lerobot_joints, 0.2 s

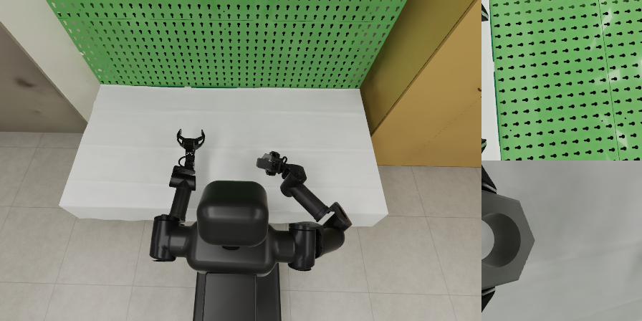R joints -23 -40 46 -106 19 39 38, 526 -153 99, 56 32 -76, 83 -18 53, 87. L joints -10 12 -7 -81 5 -3 10, 647 275 223, 99 7 8, 8 -99 -12, 105. Camera -167 -41 1430, 46 3 -89, 5 -100 -1
{"right_j1.pos": -23.0, "right_j2.pos": -40.5, "right_j3.pos": 46.4, "right_j4.pos": -105.9, "right_j5.pos": 18.7, "right_j6.pos": 39.5, "right_j7.pos": 38.0, "right_grip.pos": 83, "left_j1.pos": -10.4, "left_j2.pos": 12.1, "left_j3.pos": -6.9, "left_j4.pos": -81.1, "left_j5.pos": 4.7, "left_j6.pos": -3.0, "left_j7.pos": 9.7, "left_grip.pos": 100}

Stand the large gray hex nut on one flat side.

{"right_j1.pos": -29.8, "right_j2.pos": -40.2, "right_j3.pos": 52.7, "right_j4.pos": -101.1, "right_j5.pos": 25.0, "right_j6.pos": 37.5, "right_j7.pos": 41.8, "right_grip.pos": 69, "left_j1.pos": -10.4, "left_j2.pos": 12.1, "left_j3.pos": -6.9, "left_j4.pos": -81.1, "left_j5.pos": 4.7, "left_j6.pos": -3.0, "left_j7.pos": 9.7, "left_grip.pos": 100}
